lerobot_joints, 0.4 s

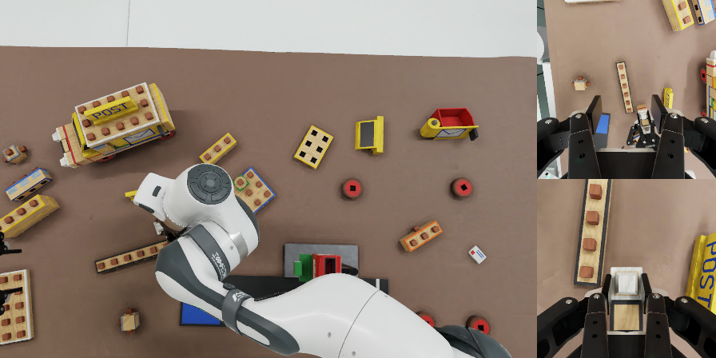R joints 30 47 24 -77 11 134 -73, 467 239 48, -17 44 -88, 92 38 1, 31. L joints 4 -31 -6 -132 -3 101 -94, 389 409 293, -1 0 -100, 99 12 -1, 57. Camera 450 10 878, 15 -2 -99, 0 -100 2
{"right_j1.pos": 30.0, "right_j2.pos": 47.0, "right_j3.pos": 24.3, "right_j4.pos": -77.3, "right_j5.pos": 10.8, "right_j6.pos": 134.4, "right_j7.pos": -72.8, "right_grip.pos": 36, "left_j1.pos": 3.9, "left_j2.pos": -31.5, "left_j3.pos": -5.7, "left_j4.pos": -131.7, "left_j5.pos": -3.3, "left_j6.pos": 100.7, "left_j7.pos": -94.2, "left_grip.pos": 65}

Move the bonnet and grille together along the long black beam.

{"right_j1.pos": 30.0, "right_j2.pos": 47.4, "right_j3.pos": 24.3, "right_j4.pos": -77.6, "right_j5.pos": 10.8, "right_j6.pos": 135.0, "right_j7.pos": -73.0, "right_grip.pos": 65, "left_j1.pos": 3.9, "left_j2.pos": -31.5, "left_j3.pos": -5.7, "left_j4.pos": -131.7, "left_j5.pos": -3.3, "left_j6.pos": 100.8, "left_j7.pos": -94.2, "left_grip.pos": 65}
